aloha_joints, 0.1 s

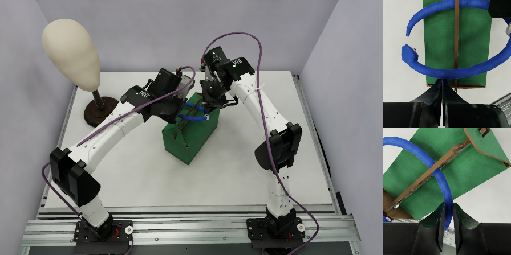R joints 27 121 131 -78 -8 18, 382 -67 216, 27 29 -92, 24 -94 -23, 12. L joints -38 98 100 -55 -2 -2, 338 50 233, 51 -34 -79, -57 -82 -2, 0. Camera -154 3 952, 53 -1 -85, -1 -100 1
[-0.666, 1.716, 1.751, -0.951, -0.035, -0.033, 0.00, 0.475, 2.108, 2.285, -1.367, -0.132, 0.306, 0.12]

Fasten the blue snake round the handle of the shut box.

[-0.645, 1.746, 1.758, -0.818, 0.059, 0.046, 0.00, 0.495, 2.103, 2.277, -1.369, -0.203, 0.298, 0.00]
